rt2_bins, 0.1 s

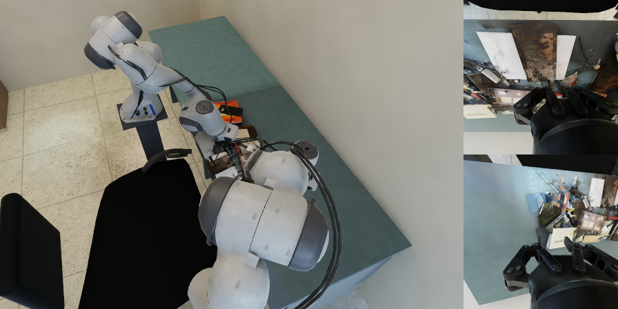R 355 -215 121, 0 20 -98, 0 98 20, 62. L 280 117 17, 30 1 -95, -2 100 0, 23. Camera -52 -705 1112, 24 58 -78, 92 -38 0

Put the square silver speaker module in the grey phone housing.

0 128 128 128 128 128 128 75 128 128 128 128 128 128 190
